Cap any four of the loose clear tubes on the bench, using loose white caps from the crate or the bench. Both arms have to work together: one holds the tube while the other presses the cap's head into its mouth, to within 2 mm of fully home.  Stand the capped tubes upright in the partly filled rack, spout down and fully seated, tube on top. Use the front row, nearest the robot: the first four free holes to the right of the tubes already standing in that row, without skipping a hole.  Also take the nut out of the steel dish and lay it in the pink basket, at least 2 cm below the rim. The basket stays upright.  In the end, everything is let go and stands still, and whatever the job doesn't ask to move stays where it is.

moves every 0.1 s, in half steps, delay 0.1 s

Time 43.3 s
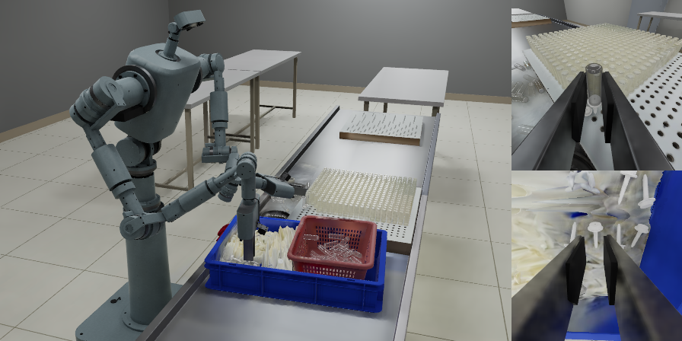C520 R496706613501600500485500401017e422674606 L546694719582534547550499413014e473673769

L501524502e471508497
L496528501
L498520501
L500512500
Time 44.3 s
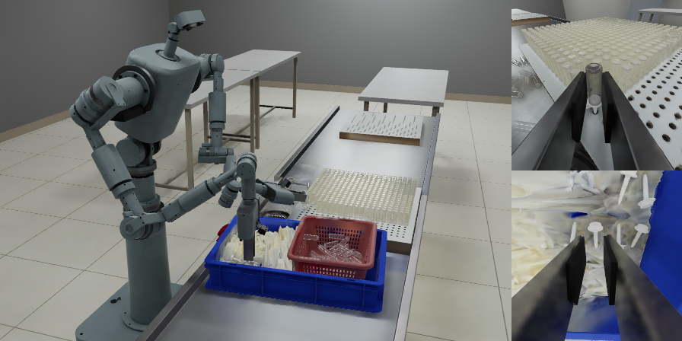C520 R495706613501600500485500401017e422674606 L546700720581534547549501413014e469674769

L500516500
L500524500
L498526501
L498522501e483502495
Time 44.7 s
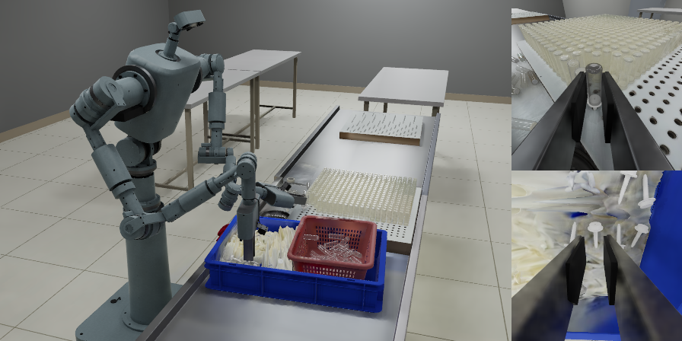C520 R495706613501600500485500401017e422674606 L546704720582534547549501413014e469674769

L501514502e485502495
L498510501
L500504500
hold
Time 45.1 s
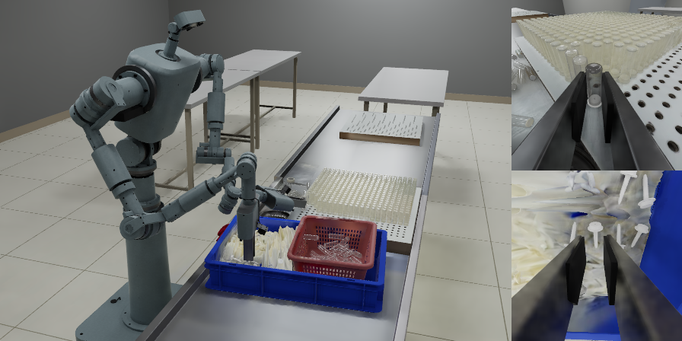C520 R495706613501600500485500401017e422674606 L546706720581534547549501413014e467674768

L500500500500500500514
L497498499500500500505
L489490493501500502504
L481482488501500504500
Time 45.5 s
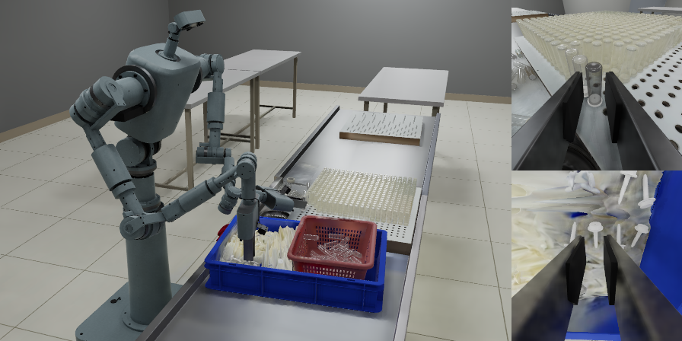C520 R495706613501600500485500401017e422674606 L544706720581535547550502413022e467674768

L471466483510506522500
L464452481518512538500
L470460498523520553500
L478474516528528567500
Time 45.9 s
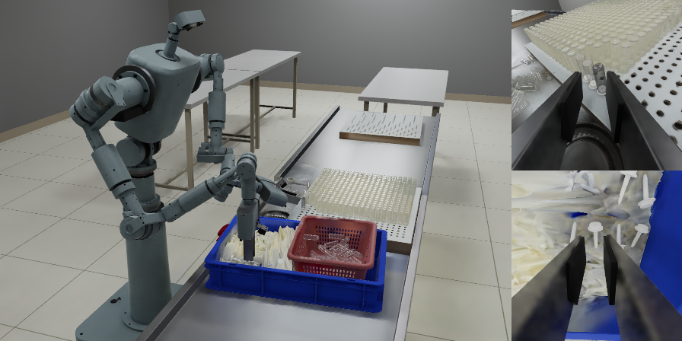C520 R495706613501600500485500401017e422674606 L537698717573550546537527411024e471673768

L487494536525532570500
L496506548521536571500
L497510556518540570500
L498508554515542567500
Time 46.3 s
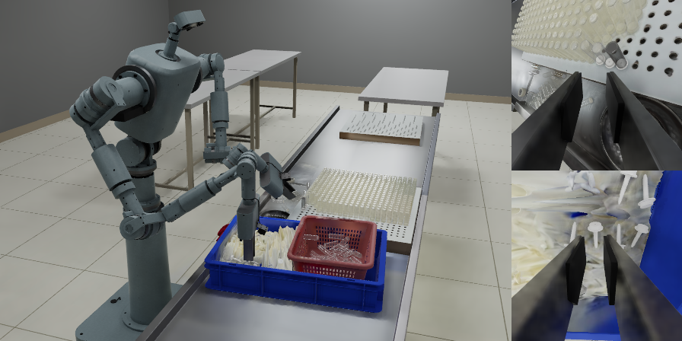C520 R495706613501600500485500401017e422674606 L534699727550577540489551415024e477673773

L497510552510546564500
L497508552506548564500
L493518551501552563500e560494555
L491526546497554563500e560494562
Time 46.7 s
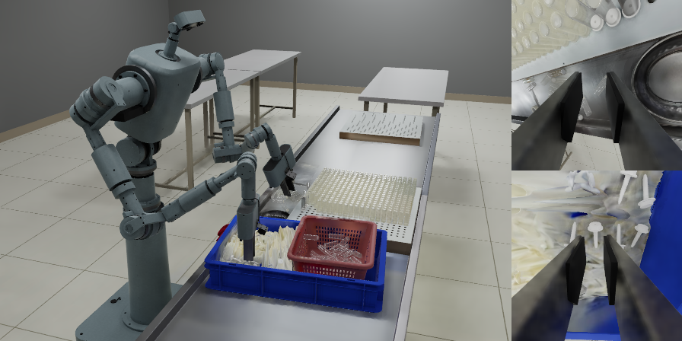C520 R495706613501600500485500401017e422674606 L532702737520593530436536432024e485673782

L491534541494552555500
L487542534488548551500
L490548525491532535500
L495548517495518521500
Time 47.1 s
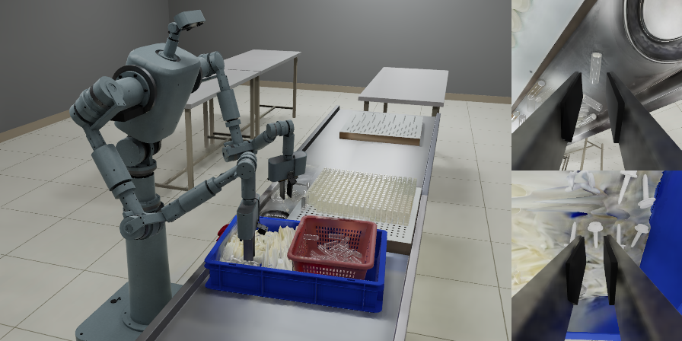C520 R495706613501600500485500401017e422674606 L530711744495597522409505458024e492673792

L496536508497510510500e510500528
L500524506e510500522
L501510504
hold
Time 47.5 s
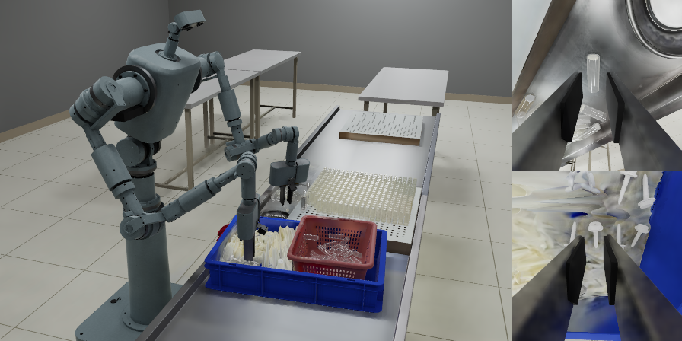C520 R495706613501600500485500401017e422674606 L530716745492598521407500462024e494674797

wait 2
R500504500 L500506500500500500505
R497510499 L500510500500502500505
R497520499 L499518503
R497528499 L499524503501502502500
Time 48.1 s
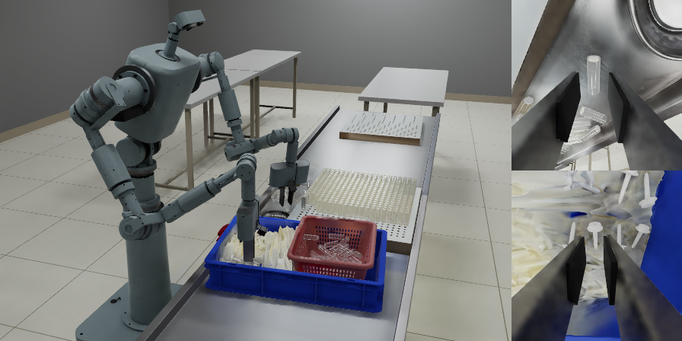C520 R495708613501600500485500401017e421674606 L530718745492598520407500463029e493674798

R497528499 L499526503
R497528499e492510520 L500524500
R498520501e495508521 L498518501
R499512504 L499510503
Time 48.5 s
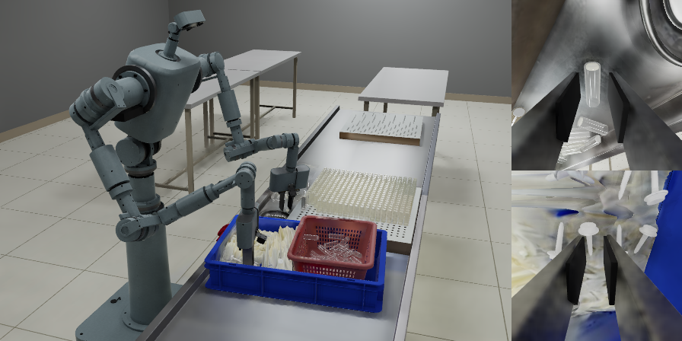C520 R494714612500600499485499401017e418676607 L530723745491597521407500463029e493675799

R501506502501500502482 L501504502500502500471
R500502500501500502482 L500502500500502500471
L500500500500500500487
L500500500500500500487
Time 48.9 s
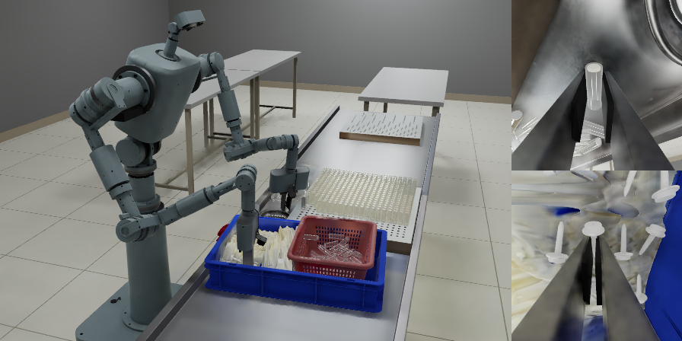C520 R495715612500600500485500401003e418676608 L530723745492597521407500464014e492675799

L500500500500500500487
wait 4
R500488500 L500494500
R500478500 L500486500
R506454517503500497498 L501472497
R513434531508500493498 L501460496497500499490
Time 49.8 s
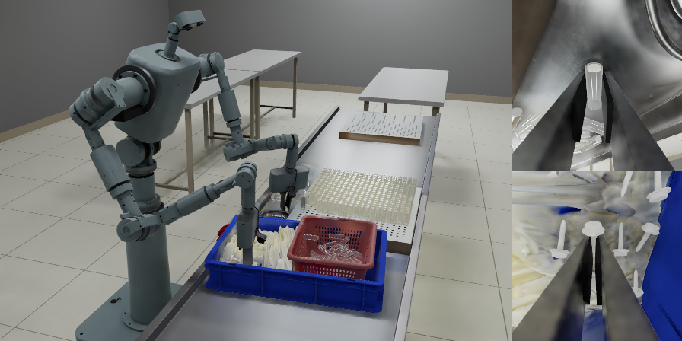C520 R494710614500600501485501401003e421675609 L529721746491597522407500464014e493674798

R525420559512498487498 L505446485489496500490
R533416582517498483498e543492555 L507438476483494500490
R540428600521498480498e535498575 L510432467476490498490
R539442609522498479498 L509428461472488499490
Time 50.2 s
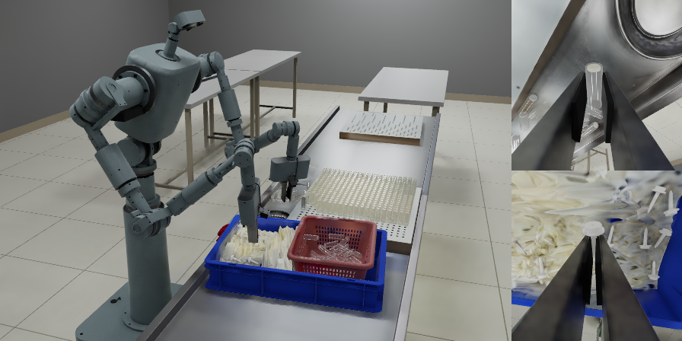C520 R501693629512599513487514402003e427674618 L530709741491599510408496460014e494673796

R538460618524498479498 L509426461472490499490e513490489
R538476626526498478498 L511426460472490499490e516488490
R535482630526498478498 L514430457473488501490
R535484630526498478498 L514434450471488502490
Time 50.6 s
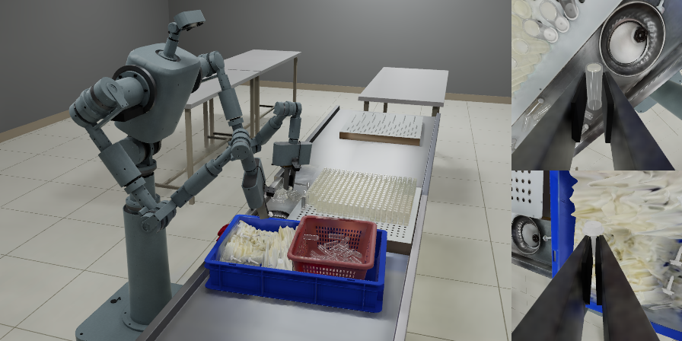C520 R510686655527591530493533406003e427676634 L532693733491599489412487455014e495671793

R535484630526498478498 L513442442469488502490
R535484630526498478498 L516448437467488503490e507492491
R535486630526498478498 L516450433467488503490e512492498
R533486630526498478498 L518452438470488504490
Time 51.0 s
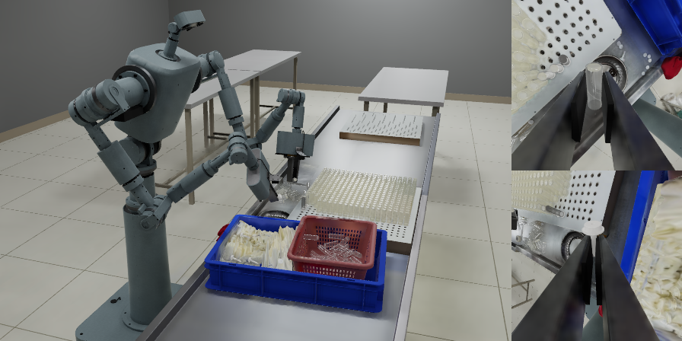C520 R519682682543577547501552415003e420678648 L536682719491593465417473452014e495670788

R533484622524498479498e460510531 L515452435468488505490
R532484616525498481498e469510513 L516450433468488505490
R531484576516498486498 L516454437470490506490e511494507
R528482543510498492498 L515456440471492508490e517496519
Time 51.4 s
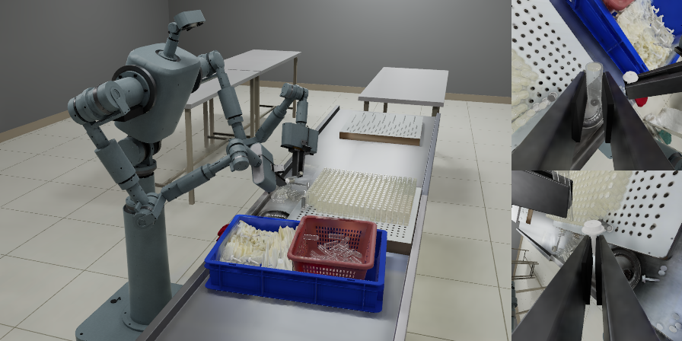C520 R526679705552562559510564424003e415679654 L539671704491581442422458453014e495669785

R524480515505500496498e522500471 L512470462480494505490
R516486497e525502451 L508480474488496502490
R509494490 L502490489494498502490e509498514
R503500497 L501498497e511500519
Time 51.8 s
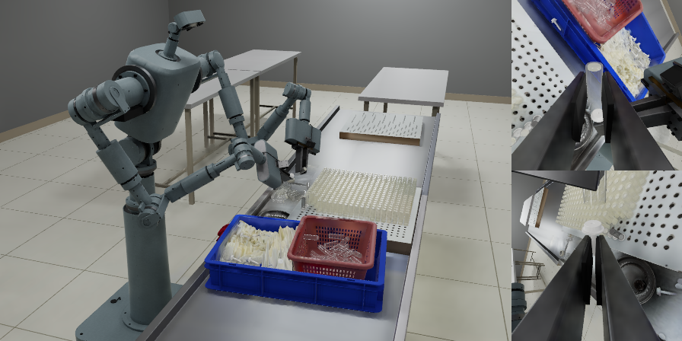C520 R530676706553559561512566426003e417679652 L541666698491574434425451456014e497669787

hold
hold
hold
R504498499
R506496500
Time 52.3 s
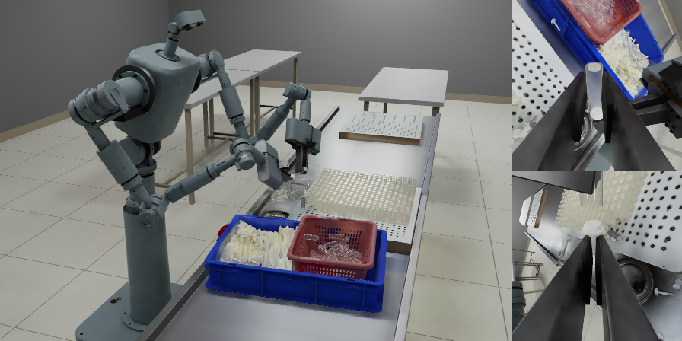C520 R530676706553559561511566426003e418679650 L541667698491574434425451456014e498669789

R510494499
R513492495e519498464
R513490493e521498457
R511492490
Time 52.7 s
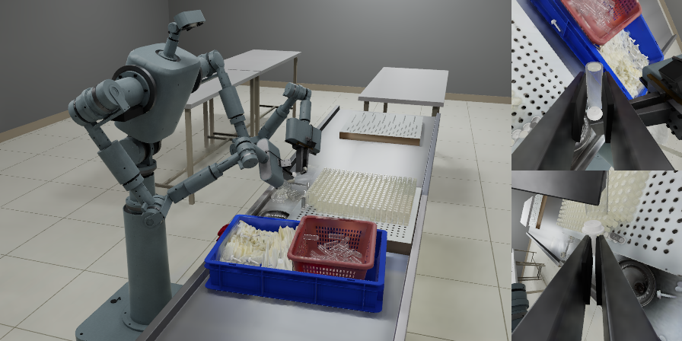C520 R532675706553560561511566426003e421678648 L541666698491574434425451456014e498668789

R510492492
R511490494
R507492495e510498481
R505494496e507498478
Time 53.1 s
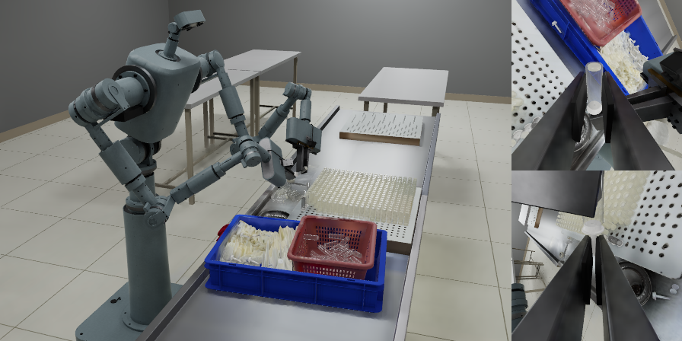C520 R533673705552560561511566426003e423678644 L542666698492574433425452455014e498668788

R503498497
hold
hold
hold
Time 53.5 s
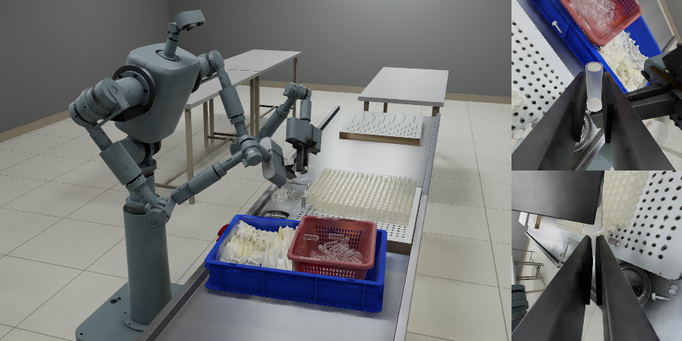C520 R534673704552560561512566425003e424677642 L542666698492574434425452455014e498668789

R500500500500500500514
R500500500500500500505
R498500501500500500504 Le515498524
R494502502500500500505 Le519498529
R485496495500500500506 L500506506508494497490
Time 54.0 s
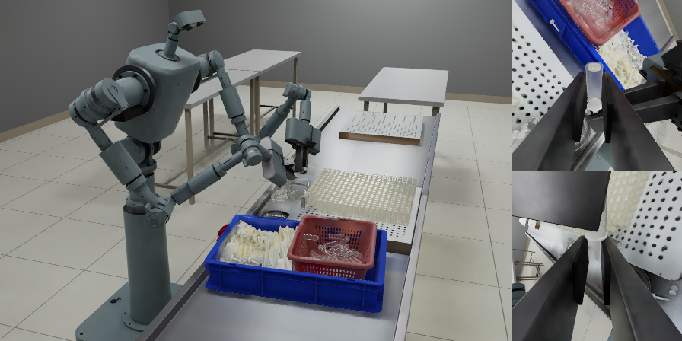C520 R534672705552560561512566425014e424678642 L541667698491574434425451455014e499668790

R476490485e489506481 L499506504511486496490
R466484476e486508473 L501512508522474490490
R461482467 L502520512531462487490e518492504
R460490453500500506500 L500522511532458482490e518492502
